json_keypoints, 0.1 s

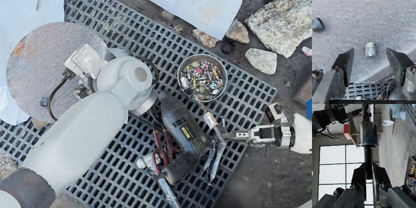R 283 -24 324, 50 87 3, 1 3 -100, 10. L 559 202 347, 46 20 -87, 39 -92 0, 45. Camera 167 228 1373, 24 -14 -96, -50 -87 0
{"right": {"points": [223.9, -127.7, 319.8, 283.2, -24.0, 338.8, 283.5, -23.0, 308.6]}, "left": {"points": [503.4, 178.3, 451.1, 571.4, 171.9, 347.3, 545.7, 231.5, 347.1]}}

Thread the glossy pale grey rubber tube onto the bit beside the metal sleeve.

{"right": {"points": [223.8, -127.5, 319.6, 283.1, -23.6, 333.4, 283.2, -23.0, 313.5]}, "left": {"points": [506.4, 178.2, 440.4, 572.7, 175.7, 336.5, 550.6, 227.2, 336.3]}}
